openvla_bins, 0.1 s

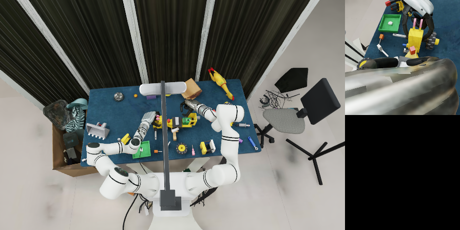R 62 -13 1290, -71 55 45, -30 -80 51, 15, tips -5 93 117, -20 108 145, -18 82 83, -33 77 73, -53 77 67. L -85 45 1387, 69 27 67, -9 -89 45, 45, tips -4 88 142, 13 128 162, 19 77 104, 39 77 99, 54 76 80. Camera 1356, 0 -45 -89

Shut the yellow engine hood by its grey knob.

139 127 128 129 119 138 75 128 127 129 128 129 129 128 128 128 128 128 128 128 128 128 128 128 128 128 128 128 0 128 128 128 128 128 128 128 128 128 128 128 128 128 128 128
